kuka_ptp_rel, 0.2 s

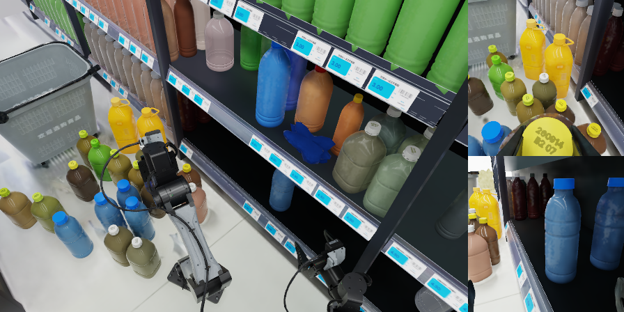R joints 14 9 20 -7 -34 2, 174 -89 285, 67 74 5, 74 -67 1, 98. L joints 54 53 91 -60 5 2, 153 418 444, 61 70 -37, 75 -66 -1, 29. Camera -344 -78 1197, 59 28 -75, 42 -91 0

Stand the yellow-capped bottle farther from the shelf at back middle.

R: GRIP(98.0)
L: PTP_REL {A1 -8.49, A2 -4.04, A3 -5.48, A4 6.27, A5 -0.41, A6 -0.69}
L: GRIP(0.0)
